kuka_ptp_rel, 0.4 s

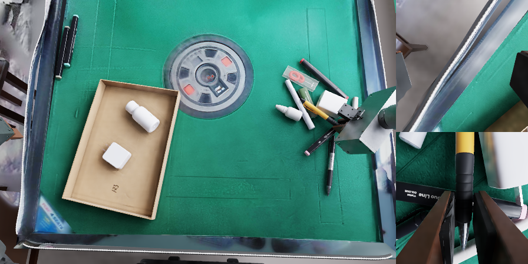R joints -21 46 4 -76 81 62 -7, 534 -337 32, 14 18 -97, 78 -63 0, 12. L joints -115 -107 73 -118 24 120 -26, 460 451 92, 26 1 -96, 63 -76 17, 72. Camera 337 -16 758, 24 4 -97, 3 -100 -3

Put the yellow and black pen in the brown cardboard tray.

R: PTP_REL {A1 1.48, A2 -0.72, A3 0.14, A4 -1.43, A5 0.50, A6 1.52, A7 0.60}
R: GRIP(0.0)
